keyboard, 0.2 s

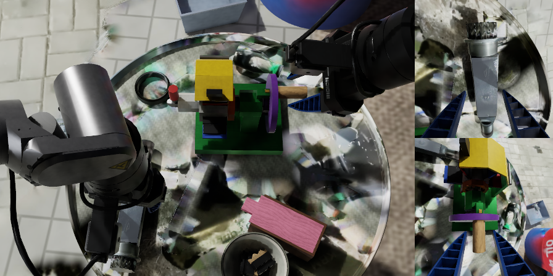R 144 650 372, -53 83 18, 1 -21 98, 43. L -125 743 212, 0 100 -6, -99 0 12, 58. Camera 797, 0 91 41, 100 0 0

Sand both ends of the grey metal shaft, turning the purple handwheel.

R> a1 r2 x1 L> f11
